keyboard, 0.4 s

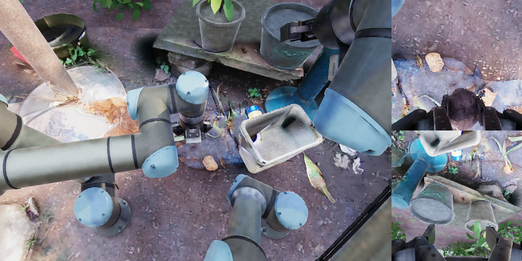R 237 303 405, 7 70 71, -99 13 -3, 73. L -5 711 389, -1 99 12, -100 0 -9, 39. Camera 986, 1 87 50, 100 -2 0

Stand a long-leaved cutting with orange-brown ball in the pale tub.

L> d115 r7 w20 i6 q5 j1 x39
